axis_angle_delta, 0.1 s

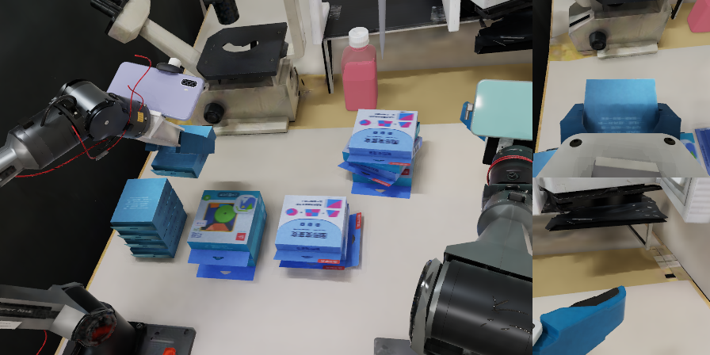R 370 -379 166, 93 -24 -29, -25 -97 1, 128. L 325 188 173, 62 -7 -78, -13 -99 0, 84. Camera -256 -188 761, 62 26 -74, 16 -97 -21

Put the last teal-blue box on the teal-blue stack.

right position: 0.0 0.0 0.0; rotation: -0.78 0.63 0.03 0.1; gripper: 12.8
left position: -5.3 6.4 2.2; rotation: 0.03 0.17 0.98 3.6; gripper: 5.0
